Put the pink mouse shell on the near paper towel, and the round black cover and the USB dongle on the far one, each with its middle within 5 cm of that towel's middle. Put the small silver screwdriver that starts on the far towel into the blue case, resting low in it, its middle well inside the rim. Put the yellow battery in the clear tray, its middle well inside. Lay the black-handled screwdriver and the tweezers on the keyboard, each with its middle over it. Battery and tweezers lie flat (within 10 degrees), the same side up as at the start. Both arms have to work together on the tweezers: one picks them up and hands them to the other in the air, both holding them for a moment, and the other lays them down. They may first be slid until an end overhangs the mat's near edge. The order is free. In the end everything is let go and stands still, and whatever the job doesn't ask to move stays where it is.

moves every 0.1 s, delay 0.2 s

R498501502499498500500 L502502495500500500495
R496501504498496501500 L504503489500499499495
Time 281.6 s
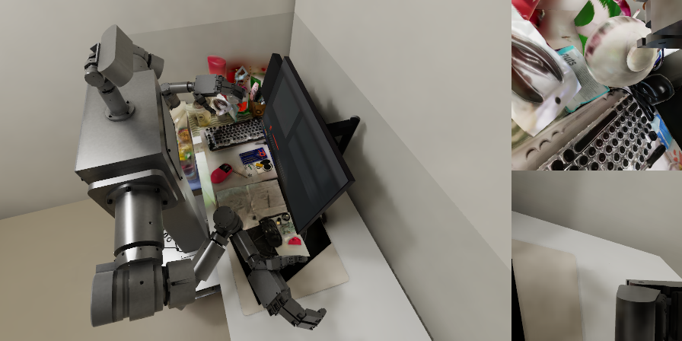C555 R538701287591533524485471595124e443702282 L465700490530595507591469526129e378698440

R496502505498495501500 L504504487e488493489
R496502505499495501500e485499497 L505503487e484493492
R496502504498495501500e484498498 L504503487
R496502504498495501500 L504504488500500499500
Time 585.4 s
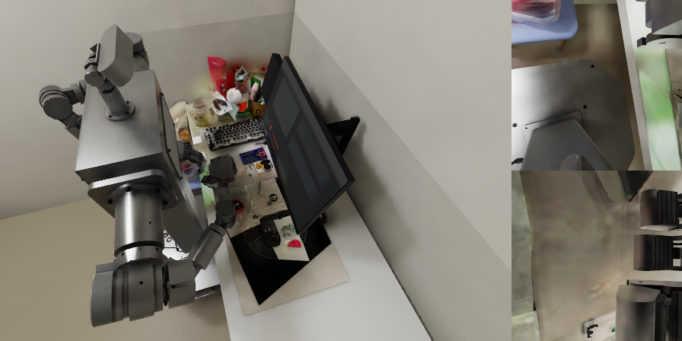C555 R466738409508597524467525409005e442700290 L425728409499596473585515550088e343634410

R505495499501504502500 L509494510498502498500
R504495500501504502500 L509494510498501498500
R505495500502504502500 L508494509498501498500e498506503
R503497500501503502500 L505497505
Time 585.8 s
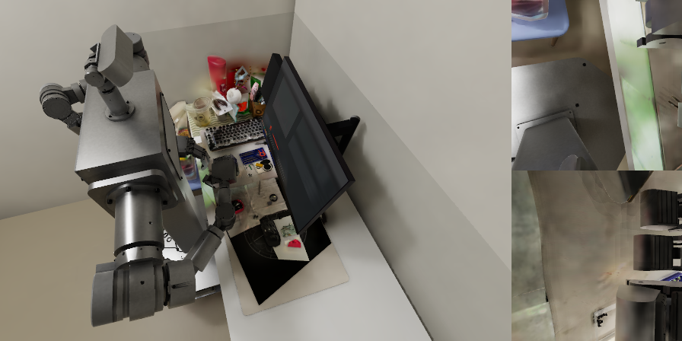C555 R468736409506597525460526412005e440700289 L429725413501595468587515547089e340636413

R503497500501503502500 L505497506498501498492
R504496500502504502500 L508495508497502498492
R505495499502504502500 L509494510498502498500
R505495499502504503500 L509494509498501498500
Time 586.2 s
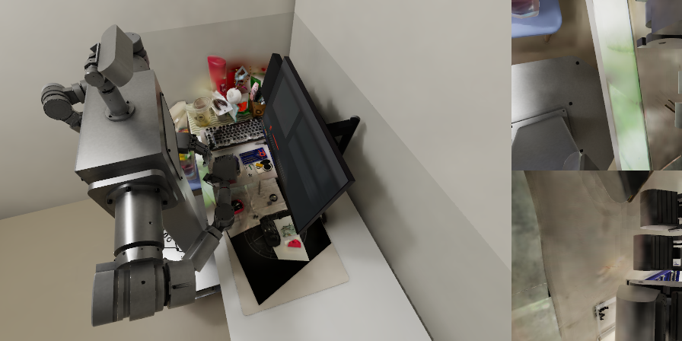C555 R469735409505596527456526414005e438700290 L432723416503594465588514545081e339638415

R505495500502504503500 L509494509497501498500
R504495500502504502500 L508494509497502498500
R504495500502504502500 L509495509498502498500e499510503
R502497500501503502500 L506497505e502505498
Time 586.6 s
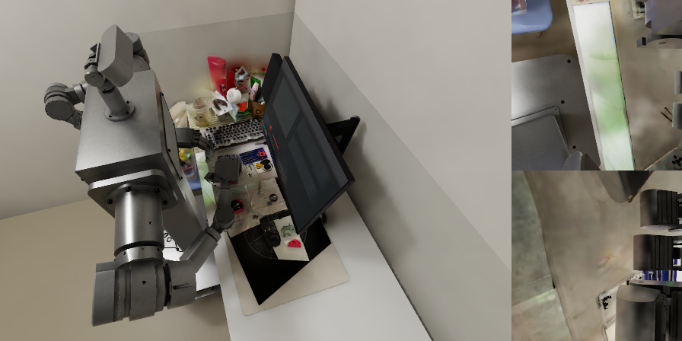C555 R472732409503595530450527418005e435699290 L436721420505592461589514543079e337641418

R503497500501503502500 L506497505499500498493
R504495500501503502500 L509495506498500497493
R505495499502504502500 L512495507498501497500
R505495499502505502500 L512495507497501498500
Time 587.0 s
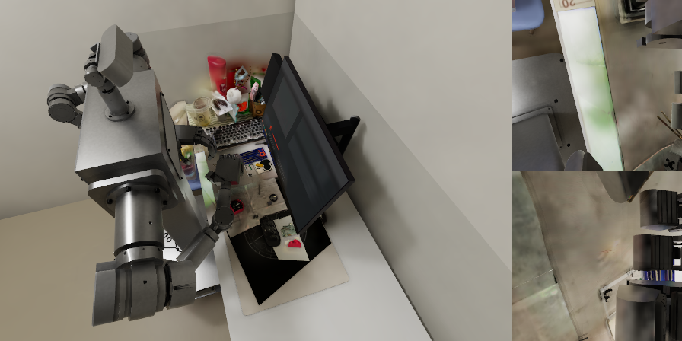C555 R473731409502595531445527421005e433699290 L438719422506591459590513541077e336644419

R504495500502504503500 L511495507497500498500
R505495500502504503500 L511495507498500497500
R505495500502504503500 L511494507498501497500
R503497500 L507496504
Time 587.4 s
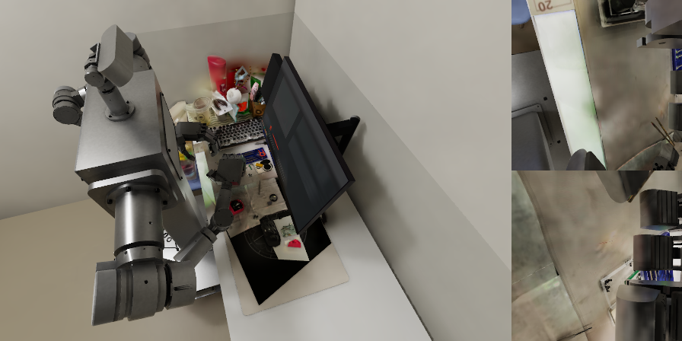C555 R475729408501594534439527426005e430698291 L444717425510588454591511540071e336649422

R503497500501503501500e500501497 L508498502499500499493e506506496
R504496499501504502500e499501497 L511497502497499498493e508509495
R504495499502504503500 L513496503498499497500
R505495500502504502500 L513496503498500497500
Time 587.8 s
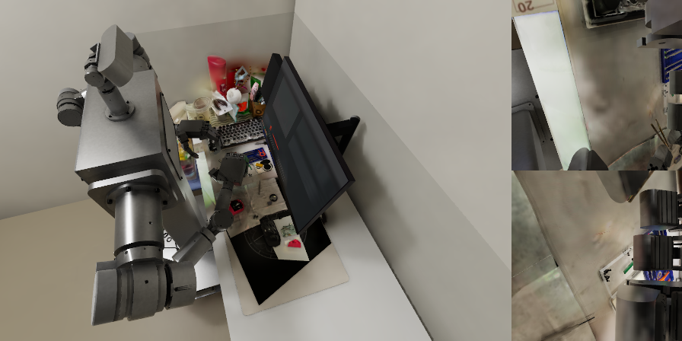C555 R478727408500593536435527430005e429697291 L447716426511587452592510539068e337653423

R504495500502504502500 L513496503497500497500
R505495500502504502500 L514496503497499497500
R505495500502504503500 L513496503498499498500
R503497500501502502500e501501497 L508498502
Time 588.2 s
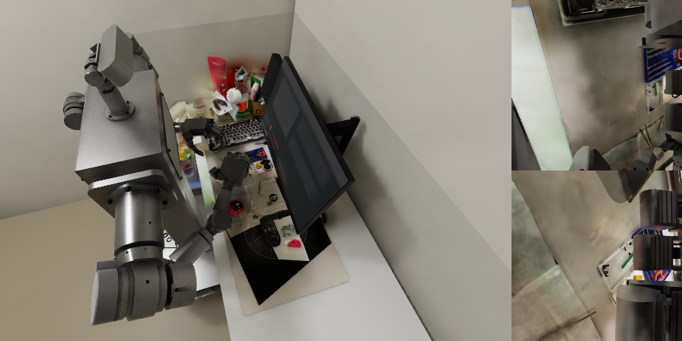C555 R479725408499592538430527434005e426696292 L453713428516584449592507540063e339658423

R502497500501502502500e501502496 L508498501499499498493
R504496499501504502500 L512497501498499497493
R505495499502505502500 L514496501497499497500
R505494500502504502500 L514497500497499497500e511509494
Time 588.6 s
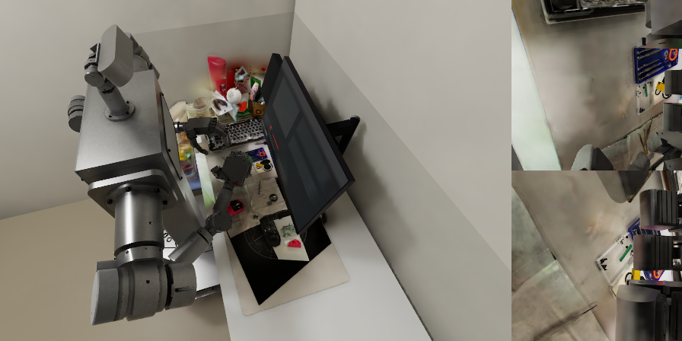C555 R481724408498591540426526438005e425696292 L457712429519583447591505541057e342662423

R504495500502504503500e498499500 L514497500498499497500e512508493
R505495500502504503500 L514497501498499498500
R504496500501504503500 L512497501498499498500
R503497500501503501500 L509498500
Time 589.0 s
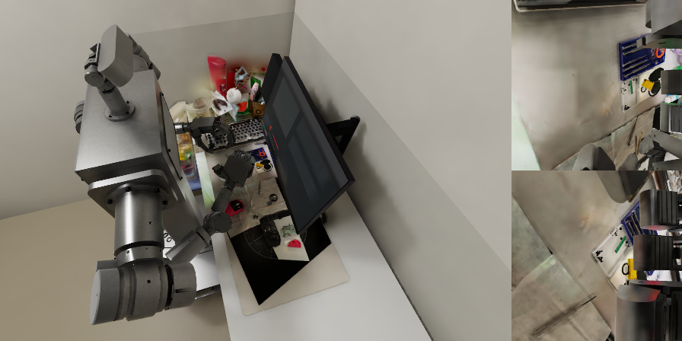C555 R483721408498590543421525444005e423695293 L463711429523579444591503542055e346666422

R502497500501502501500 L508498500499499498494
R503497499501502502500e500501499 L508498500498499498493
R503497499501502502500e501501498 L508498500
R502497500501502502500 L508498500499499499500
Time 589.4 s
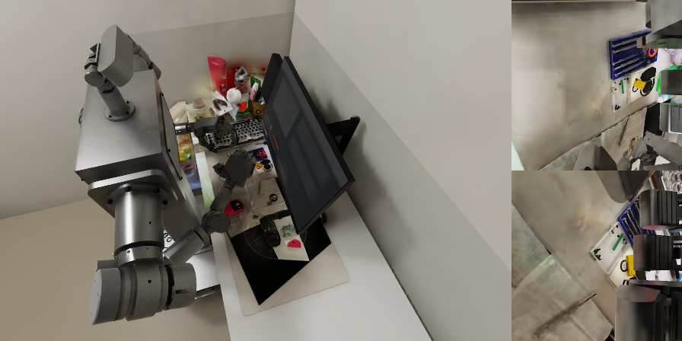C555 R484720408498589545418524448005e421694294 L467710429526578443590502543050e349668421

R502497500501502501500 L507499500499499498500
R502499500501502501500 L507499501
R502498500 L506498501499500499500
R502498500501502501500e502502497 L505498500
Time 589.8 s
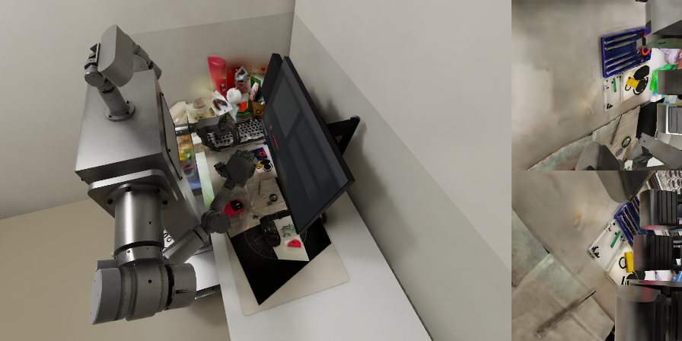C555 R486719407497589546416523451005e421693294 L470710429528576442590501544047e351670420

R502499500 L505499500499499499500
R501498500501501502500 L505499500
R501498500 L504499500
R501499500500501500500 L503499500499500499500
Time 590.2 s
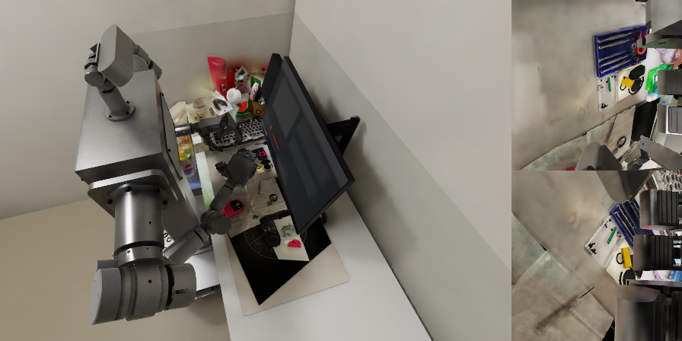C555 R487718407498588547415523453005e421693295 L472709429529575441590500545047e352671420

R501499500500501500500 L503500500
R501499500501501501500 L503500500
L502499500
R501499500e503502497 L502499500499499499500
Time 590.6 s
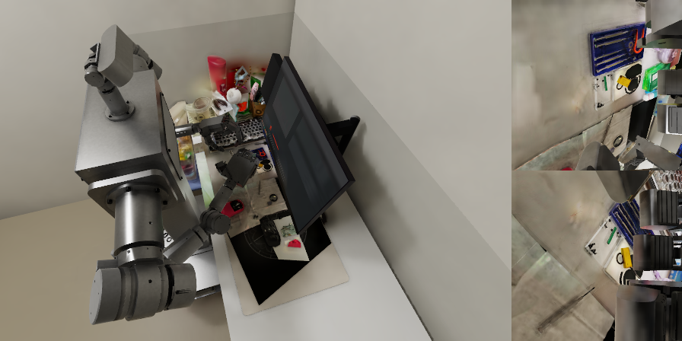C555 R487718407497588547414522454005e420693295 L474709429530574440589500545047e353672420

R501499500500501500500e503503496 L503499500
L503499500
R500499500501501501500 L502500500
R501499500 L502500500
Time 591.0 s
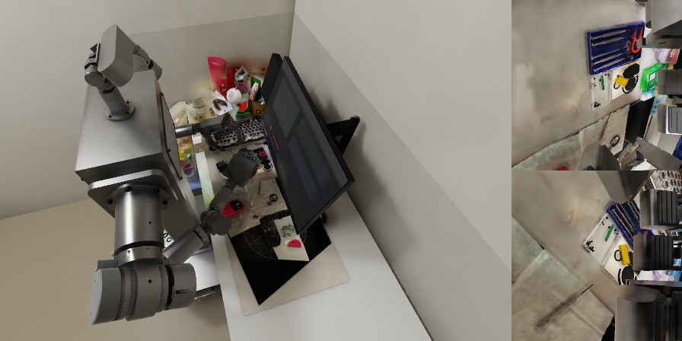C555 R488717407498588548413522456005e421693295 L475709429531573440589499545047e354672419

L502499500
R500499500 L502499500499500499500
R500499500500501501500 L503500500
R501499500 L502500500
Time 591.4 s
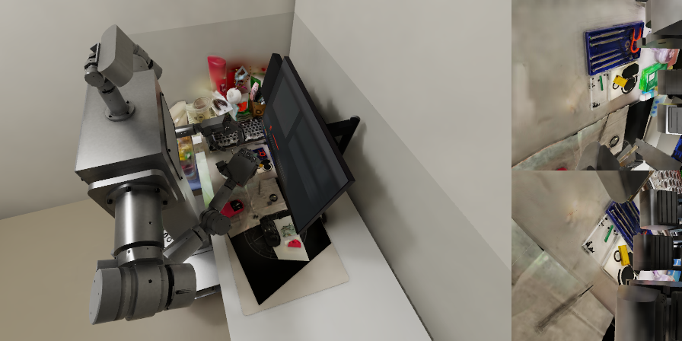C555 R488717407497587548413522456005e420693295 L476709429531573440589499546047e355673419

Re503503497 L501499500
Re504503497 Le503498496
Le503499496
hold
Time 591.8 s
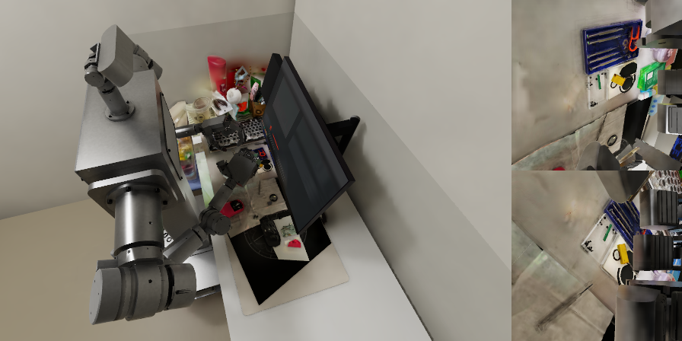C555 R488716407497587549412521457005e420693295 L477708429532572439589499545047e356673419

hold
hold
L502502497
L503503494
L503503493
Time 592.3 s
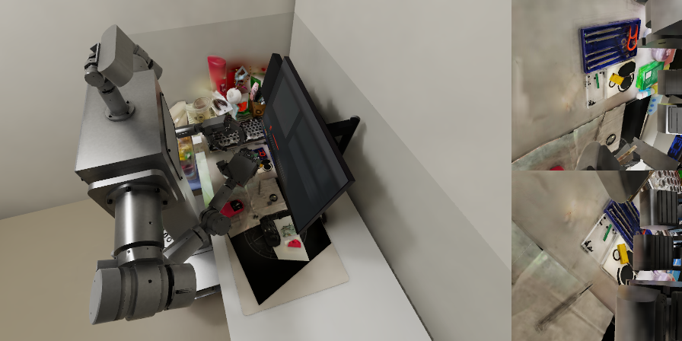C555 R488716407497587549412521457005e421693294 L477708429532572439589499545047e356673419

L503502494
L503501496
L503501496500500500491
L502502495500500500491
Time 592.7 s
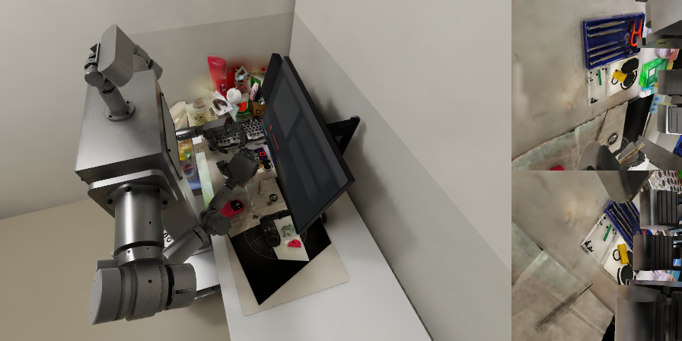C555 R488716407497587549412521457005e421693294 L478709427532573439589499546047e358673417

L502501496
L502501496
L502501496
L502501497
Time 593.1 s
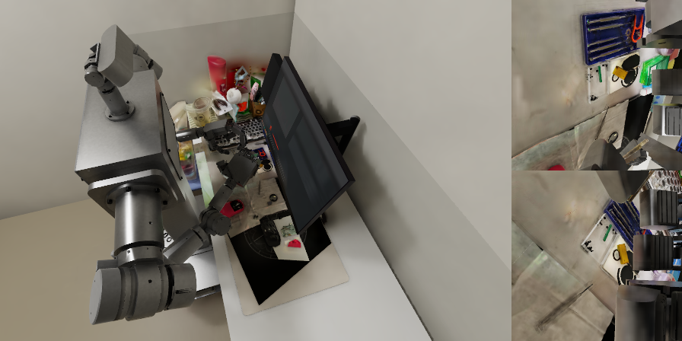C555 R488716407497587549412521457005e421693294 L479710425532572439589499546036e359673416

L502501497
L501501497
L501501498
L501501499500500500492
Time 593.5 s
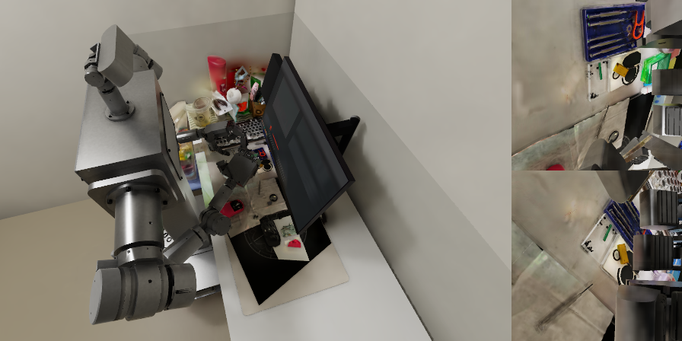C555 R488716407497587549412521457005e421693294 L479711423532573439589499546036e360673416

L501501498500500500492
L501501498
L501500498
L501500498
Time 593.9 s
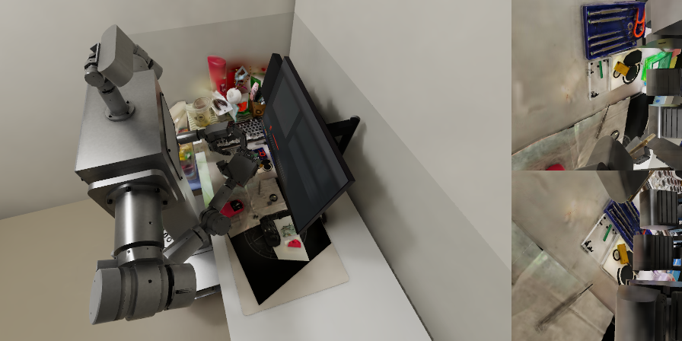C555 R488716407497587549412521457005e421693294 L480711422532572439589499546027e360673415

L501501498
L501501498
L501501498
L501501498
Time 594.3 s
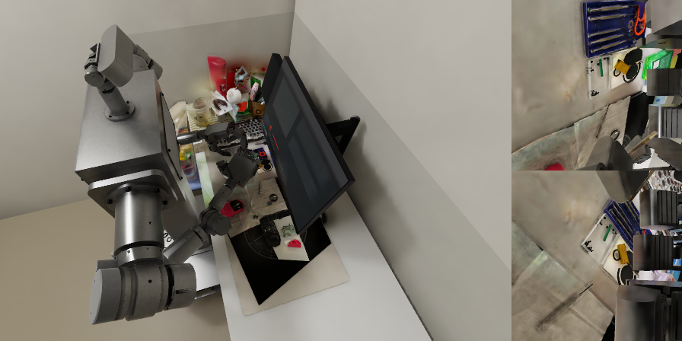C555 R488716407497587549412521457005e421693294 L480711422532572439589499546028e361672415

L502500498
hold
hold
hold
